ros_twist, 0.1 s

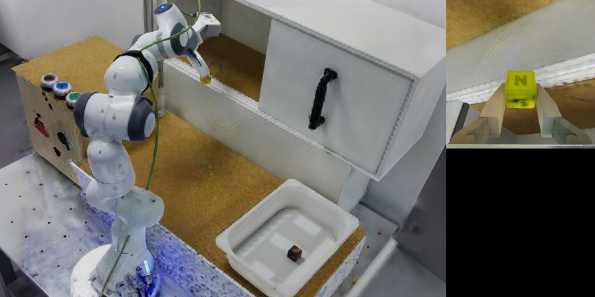R 527 173 304, 44 -20 -88, 39 92 -1, 34. Camera -619 -875 1287, 59 48 -65, 67 -74 7

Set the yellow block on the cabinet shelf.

twist: {linear: {x: 0.130, y: 0.067, z: -0.001}, angular: {x: 0.00, y: -0.02, z: 0.47}}
gripper: {position: 0.000}
